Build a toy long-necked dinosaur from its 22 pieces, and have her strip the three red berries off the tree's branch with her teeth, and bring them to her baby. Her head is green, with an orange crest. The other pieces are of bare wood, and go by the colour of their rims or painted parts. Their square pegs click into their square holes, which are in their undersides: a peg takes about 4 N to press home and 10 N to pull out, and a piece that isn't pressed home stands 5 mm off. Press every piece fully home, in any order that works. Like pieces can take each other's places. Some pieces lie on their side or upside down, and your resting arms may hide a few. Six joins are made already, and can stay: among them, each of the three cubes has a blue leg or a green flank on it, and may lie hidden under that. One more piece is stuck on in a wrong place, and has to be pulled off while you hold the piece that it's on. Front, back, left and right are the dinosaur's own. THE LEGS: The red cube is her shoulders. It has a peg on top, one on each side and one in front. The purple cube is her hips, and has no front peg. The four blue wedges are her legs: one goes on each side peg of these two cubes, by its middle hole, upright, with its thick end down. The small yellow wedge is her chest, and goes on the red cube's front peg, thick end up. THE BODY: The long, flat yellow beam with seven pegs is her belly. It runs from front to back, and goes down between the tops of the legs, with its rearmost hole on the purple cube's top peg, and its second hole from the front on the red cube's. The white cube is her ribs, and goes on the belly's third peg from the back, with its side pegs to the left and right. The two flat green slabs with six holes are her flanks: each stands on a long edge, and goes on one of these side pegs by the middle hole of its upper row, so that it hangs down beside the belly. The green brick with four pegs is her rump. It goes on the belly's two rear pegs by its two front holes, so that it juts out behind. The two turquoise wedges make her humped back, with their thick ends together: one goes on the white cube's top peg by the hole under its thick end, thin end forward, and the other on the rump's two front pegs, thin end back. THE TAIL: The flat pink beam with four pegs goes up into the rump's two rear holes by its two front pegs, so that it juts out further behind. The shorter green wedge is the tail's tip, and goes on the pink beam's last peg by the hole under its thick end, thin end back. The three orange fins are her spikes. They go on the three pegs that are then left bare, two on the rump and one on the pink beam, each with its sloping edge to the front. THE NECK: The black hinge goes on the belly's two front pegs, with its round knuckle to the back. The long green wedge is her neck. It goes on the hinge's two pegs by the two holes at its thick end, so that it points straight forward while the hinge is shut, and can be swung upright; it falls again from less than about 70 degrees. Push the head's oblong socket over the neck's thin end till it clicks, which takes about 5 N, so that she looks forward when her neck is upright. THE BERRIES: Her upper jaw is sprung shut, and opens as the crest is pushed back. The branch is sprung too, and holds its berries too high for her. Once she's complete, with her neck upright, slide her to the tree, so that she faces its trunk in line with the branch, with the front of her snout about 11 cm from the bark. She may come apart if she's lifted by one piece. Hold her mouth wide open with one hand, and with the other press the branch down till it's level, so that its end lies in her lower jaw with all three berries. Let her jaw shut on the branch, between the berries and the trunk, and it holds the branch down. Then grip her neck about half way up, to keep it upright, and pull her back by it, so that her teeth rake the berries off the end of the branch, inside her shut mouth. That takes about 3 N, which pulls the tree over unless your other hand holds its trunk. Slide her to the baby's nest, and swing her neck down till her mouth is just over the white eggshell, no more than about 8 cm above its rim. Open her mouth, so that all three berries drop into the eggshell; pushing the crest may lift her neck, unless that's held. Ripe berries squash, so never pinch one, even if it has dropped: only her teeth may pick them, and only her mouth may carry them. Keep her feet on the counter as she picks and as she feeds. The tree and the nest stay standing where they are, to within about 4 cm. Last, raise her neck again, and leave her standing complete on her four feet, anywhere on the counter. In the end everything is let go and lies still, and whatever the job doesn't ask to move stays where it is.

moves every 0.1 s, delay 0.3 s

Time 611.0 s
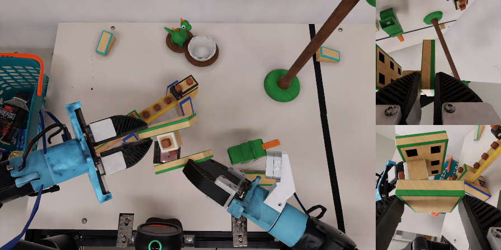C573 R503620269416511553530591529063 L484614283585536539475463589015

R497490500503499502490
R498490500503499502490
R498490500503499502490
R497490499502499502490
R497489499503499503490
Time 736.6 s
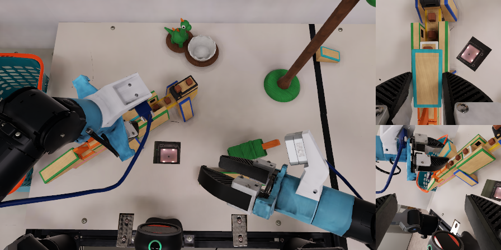C573 R510611266411531535543583536079 L468637294512593533554522419031

L500504500
L499506500
L499507500
L499506500
L498506500
L498506500
L498507501
L498507501
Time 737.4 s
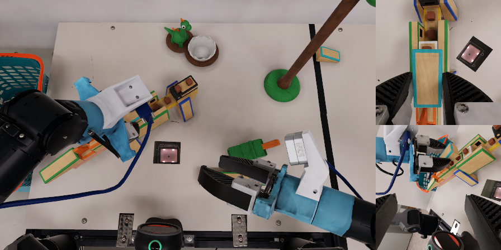C573 R510611266411531535543583536079 L467639294513593533554522419031

L497506501
L497506501
L497506501
L498506501
L498506501
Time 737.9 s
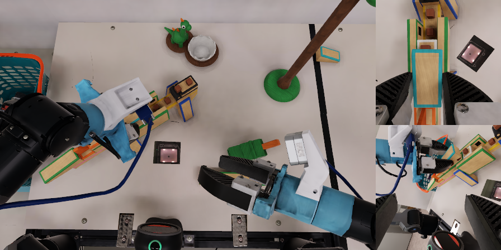C573 R510611266411531535543583536079 L467641294512593534554522419031

L498506501
L497507500
L497508499
L497506499
L496504500
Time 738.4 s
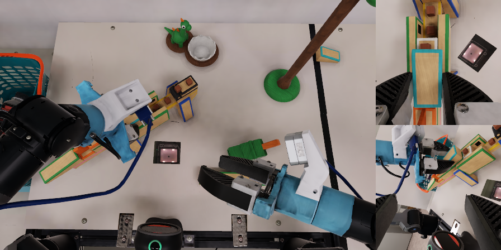C573 R510611266411531535543583536079 L467643294512593534554522419031

L495502501
L495502501
L495502501
L495502500
L495503500
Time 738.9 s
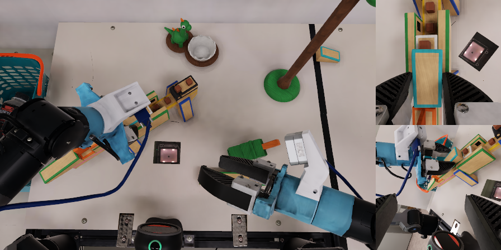C573 R510611266411531535543583536079 L465644294512593534554523419031

L495503499
L496503499
L496503499
L497503499
L497503499
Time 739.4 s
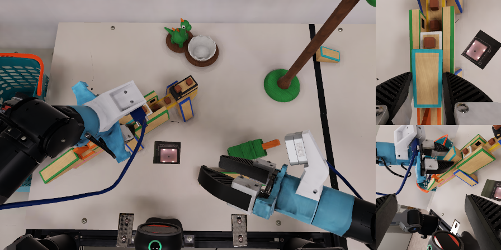C573 R510611266411531535543583536079 L464644295512593534553523419031

L497502499
L497502499
L497503499
L497503499
L497502499
L497502499
L497503499
L497503499
L497502499
L497502499
L497502499
L497503499
L497503499
L497502499
L497502499
L497503499498500498490
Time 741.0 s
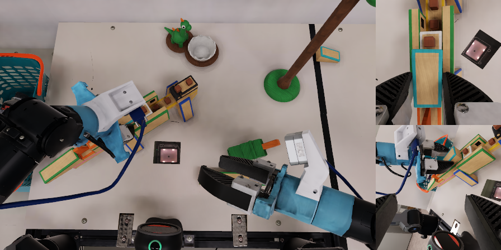C573 R510611266411531535543583536079 L464644295513593534553523419031

L496504499497500495490
L496505499497500492490
L496505499497500491490
L497506499497500491490
L497506499497501491490
L498506499497501491490
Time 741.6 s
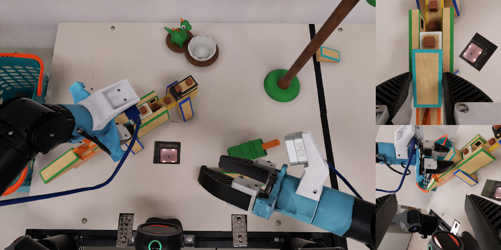C573 R510611266411531535543583536079 L464644295522592532556515418031

L499506499497501491490
L499505498498500493490
L500504498498500495490
L500509497497500497490
L499515497496500499490
